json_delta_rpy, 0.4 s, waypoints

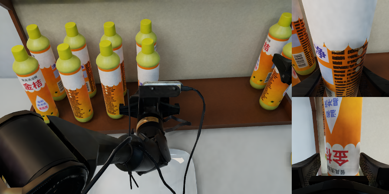R 493 -317 188, 96 25 -11, -25 97 1, 71. L 471 27 91, 97 1 -23, 1 -100 -2, 42. Camera 22 32 550, 69 0 -72, -1 -100 -1

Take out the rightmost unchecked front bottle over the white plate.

{"right": {"position": {"x": -36.8, "y": -8.1, "z": -0.8}, "rotation": {"roll": -0.1, "pitch": 0.8, "yaw": -0.1}, "grip": 0.73}, "left": {"position": {"x": -5.2, "y": -1.0, "z": 31.9}, "rotation": {"roll": -0.5, "pitch": 0.1, "yaw": 0.2}, "grip": 0.00}}
